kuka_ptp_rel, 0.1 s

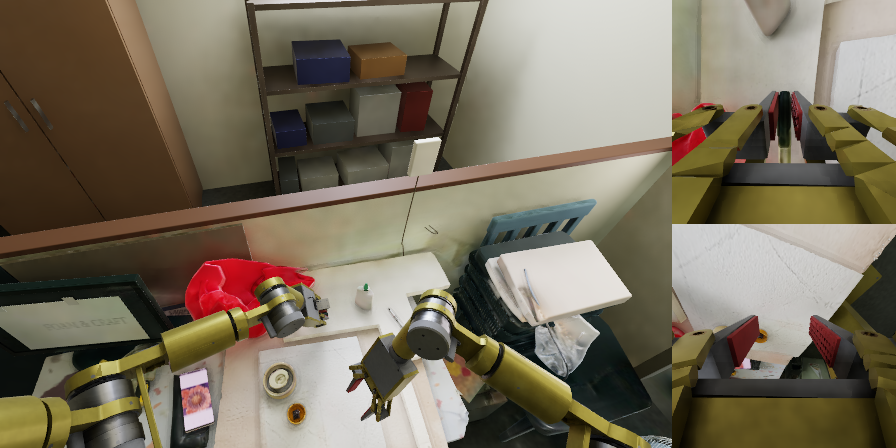R joints -79 94 -149 93 26 -91 -56, 290 -59 171, -18 33 -93, -88 -48 0, 57. L joints -112 -105 146 -52 -2 51 19, 541 37 106, 34 -29 -90, -93 -27 -26, 14. Torso joints 375. Base. Camera 67 4 982, 70 0 -72, 2 -100 2

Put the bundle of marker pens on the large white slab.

R: GRIP(58.3)
L: PTP_REL {A1 -0.56, A2 -0.73, A3 -0.19, A4 2.19, A5 -0.12, A6 -1.29, A7 0.14}
L: GRIP(8.4)
